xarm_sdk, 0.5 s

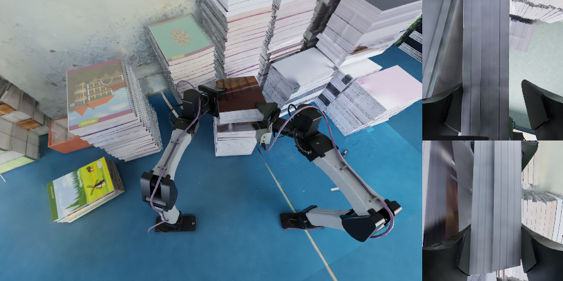R 397 -66 371, 54 82 -21, 26 8 96, 58. L 497 61 349, 76 -61 -21, 26 0 97, 78. Camera -7 116 921, 45 1 -89, -2 -100 -2
right.set_servo_cartesian([396.9, -66.1, 371.2, 102.3, -9.8, 144.6])
right.set_gripper_position(569)
left.set_servo_cartesian([496.8, 61.3, 349.1, 102.0, 8.9, 53.3])
left.set_gripper_position(760)

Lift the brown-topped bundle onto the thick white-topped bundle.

right.set_servo_cartesian([403.5, -69.5, 371.1, 102.1, -11.4, 142.3])
right.set_gripper_position(186)
left.set_servo_cartesian([459.5, 110.1, 358.1, 106.0, 10.2, 54.5])
left.set_gripper_position(759)
